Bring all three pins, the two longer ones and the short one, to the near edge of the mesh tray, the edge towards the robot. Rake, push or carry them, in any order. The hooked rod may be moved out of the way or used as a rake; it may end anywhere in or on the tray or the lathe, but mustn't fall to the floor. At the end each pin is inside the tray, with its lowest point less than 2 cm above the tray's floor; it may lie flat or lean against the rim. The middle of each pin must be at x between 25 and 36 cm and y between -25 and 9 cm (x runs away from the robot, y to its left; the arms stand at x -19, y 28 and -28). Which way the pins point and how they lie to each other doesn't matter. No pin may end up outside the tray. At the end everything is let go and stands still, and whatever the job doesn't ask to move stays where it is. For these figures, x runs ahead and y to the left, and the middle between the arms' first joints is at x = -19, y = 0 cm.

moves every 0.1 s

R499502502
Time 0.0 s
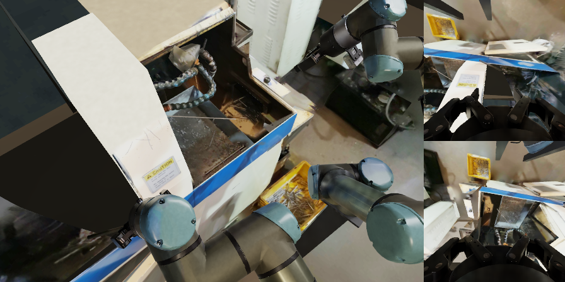C558 R571676428464587533433500425087 L455677304464588531433498426087

R495508509499501500500
R488518519498501499500
R479529527496502498500
R470540532495503498500
R460551533495504498500
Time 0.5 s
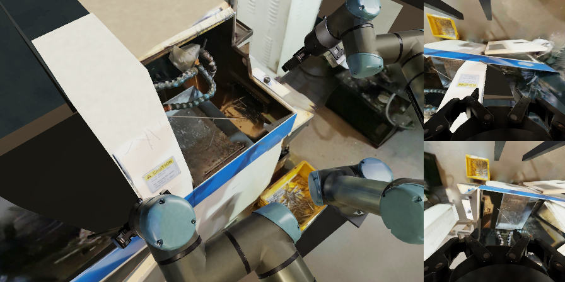C558 R563687438466589530431498428087 L455677304464588531433498426087

R451562531496504498500
R441572524496505497500
R434580515496505497500
R429586503497506497500
R429590490499506497500
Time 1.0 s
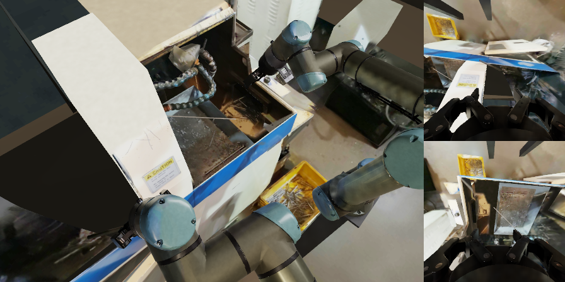C558 R535721446472592528425498434087 L455677304464588531433498426087

R431592477500506498500
R438589466500505498500
R446584459501505499500
R456576455501505500500
R465567456502505501500
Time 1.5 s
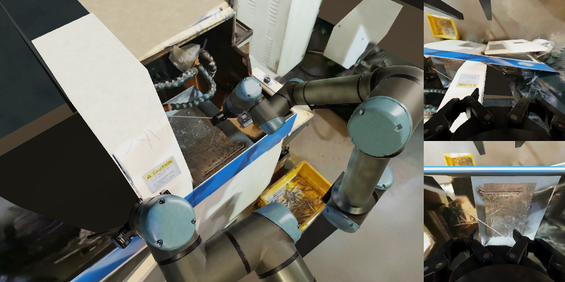C558 R509758430476592531420500440087 L455677304464588531433498426087

R475554460501504501500
R483540469
R491525480
R497511491
R500503497
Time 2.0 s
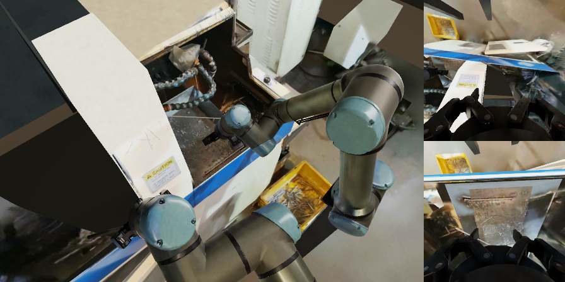C558 R503772420477592532418500442087 L455677304464588531433498426087

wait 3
R500501500
R499502501501498499500
R499503503502496497500
R499505504503492495500
R498506506503490494500
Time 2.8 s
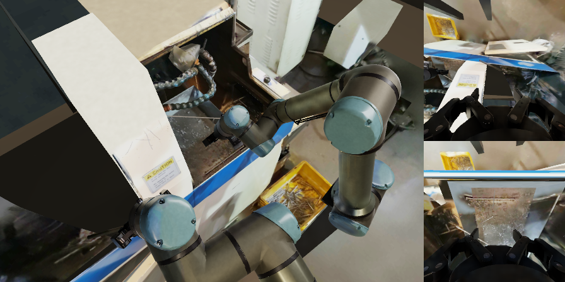C558 R503773421478592533422504437087 L455677304464588531433498426087

R498508507503487493500
R497509509503485492500
R498511510504483490500
R497512511504482489500
R497513511504480488500
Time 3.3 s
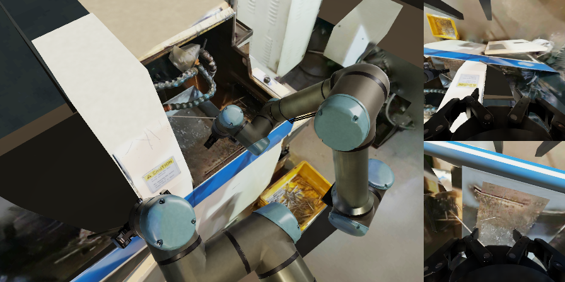C558 R502777425483593534442518421087 L455677304464588531433498426087

R497513511504478488500
R497515512504476487500
R498516513504476486500
R497517514503475485500
R498517514503474485500
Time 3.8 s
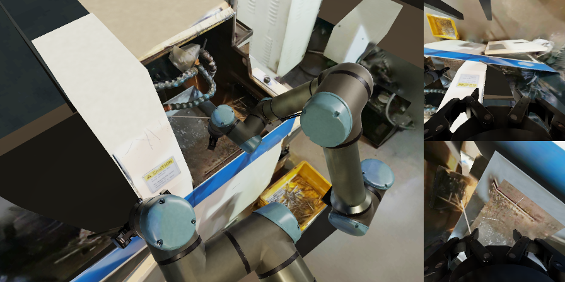C558 R501784430490594534480532407087 L455677304464588531433498426087

R498518514503473485500
R499518513503473485500
R498519513502473485500
R498519514501472485500
R499519514501472484500
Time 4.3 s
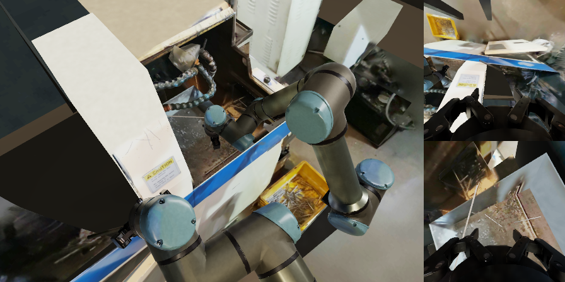C558 R500792435498594534529534410087 L455677304464588531433498426087

R500519513501473484500
R500518512500474485500
R499518511499474486500
R500518511499475486500
R500518511499477486500
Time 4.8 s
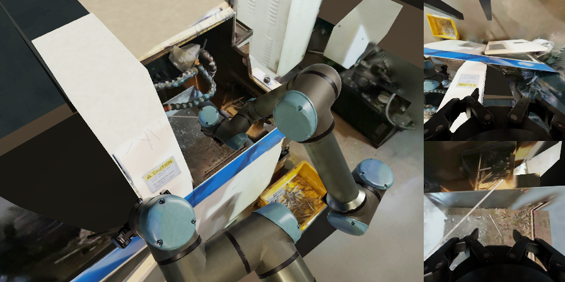C558 R500800440505594535568522431087 L455677304464588531433498426087

R501517510499478487500
R500515509499479489500
R501514508499481490500
R500512508499483491500
R501511507498485491500
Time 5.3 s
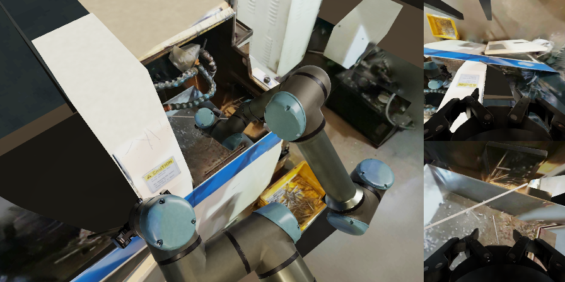C558 R500806444510593536589508455087 L455677304464588531433498426087

R501510505498488492500
R501508504499490494500
R501507503499493496500
R500504502500495498500
R500503501
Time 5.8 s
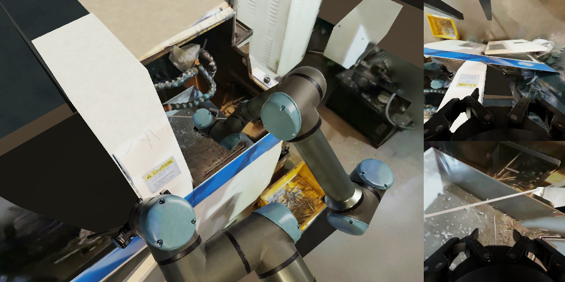C558 R500808445512593536594500466087 L455677304464588531433498426087

hold
hold
hold
hold
hold
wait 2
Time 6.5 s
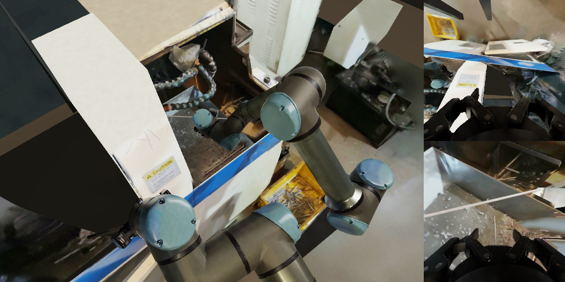C558 R500809445513592536594500467087 L455677304464588531433498426087

R500502501500500500460
R500504502500500500460
R501503502500500500460
R501503502500500500460
R501503502500500500467
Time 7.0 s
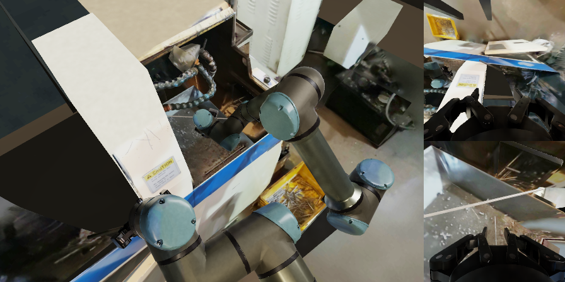C558 R500810446512592536594500467043 L455677304464588531433498426087

R501504501499500500477
R501503501500500500486
R501503501
R501503501
R501503501
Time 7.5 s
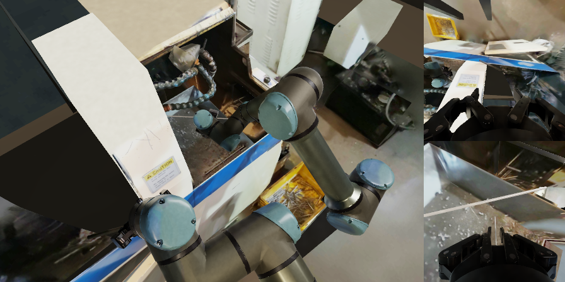C558 R501811447512592536594500467024 L455677304464588531433498426087

R501503501
R501503501
R501503501
R501502502
R501503502
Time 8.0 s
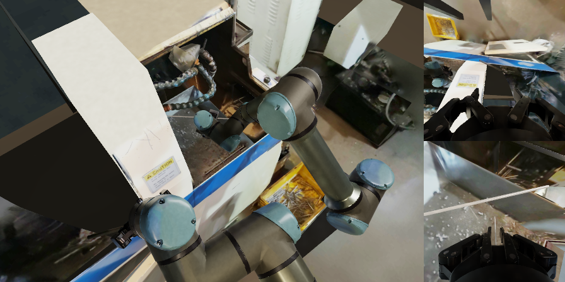C558 R501813447512592536594500467024 L455677304464588531433498426087

R500502502
R500503501
R500502501
R501502501
hold
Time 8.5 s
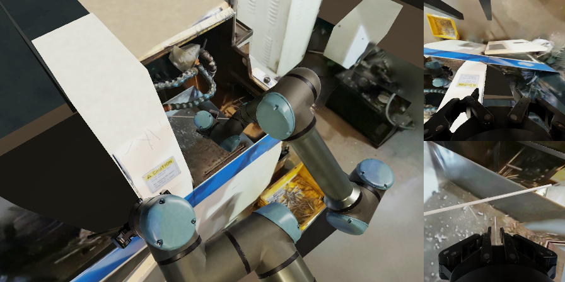C558 R501814447512592536594500467024 L455677304464588531433498426087

hold
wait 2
R500501500499501500476
R500500500499501500476
R500500500500500500476
R500500500500500500491
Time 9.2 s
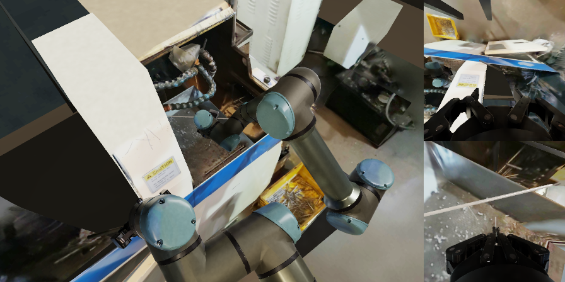C558 R501814447512593536594500466003 L455677304464588531433498426087

hold
hold
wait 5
R500494498
R499489496
R498484494
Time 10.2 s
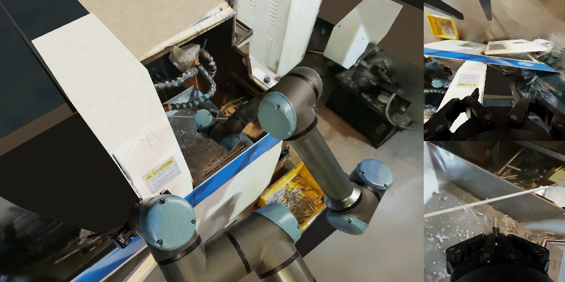C558 R501812447513593535594500466003 L455677304464588531433498426087

R498485494
R499490496
R499496498
hold
hold
R499500476499497500498
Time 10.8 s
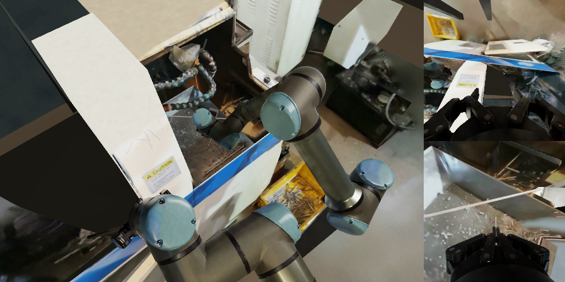C558 R500809445513593535594500466003 L455677304464588531433498426087

R499501425495491502498
R503500379491485503498
R507499387491486503498
R506498439495493501498
R502499483
